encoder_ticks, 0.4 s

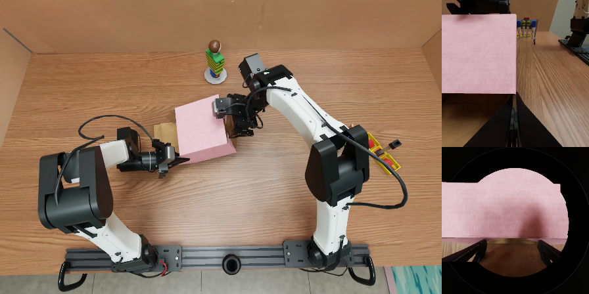R joints 23 125 105 -62 -29 -73, 388 -6 96, -6 49 -87, 99 12 0, 87. L joints 11 112 49 -35 72 98, 288 137 58, 12 -95 -29, -99 -13 -1, 3. Camera 55 32 784, 35 -1 -94, -3 -100 0
2305,3469,3238,1343,1721,1221,87,2170,3317,2601,1648,2871,3167,3

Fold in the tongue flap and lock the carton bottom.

2302,3469,3235,1342,1720,1227,94,2169,3317,2601,1648,2871,3166,0
